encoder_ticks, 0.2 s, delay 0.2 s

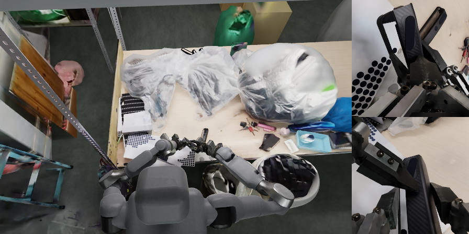R joints -45 22 -13 107 51 -16 -14, 479 -151 77, 52 63 -57, 77 -64 0, 42. L joints 26 -73 27 -102 -126 -1 -61, 474 -155 97, 39 -60 -70, 37 -59 71, 0. Camera -85 -31 1395, 51 -2 -86, -3 -100 0
1531,2303,1897,3269,2629,1870,1884,42,2346,1218,2350,888,619,2037,1359,0

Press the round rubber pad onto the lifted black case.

1531,2303,1897,3270,2629,1870,1885,32,2328,1219,2365,889,606,2020,1356,0
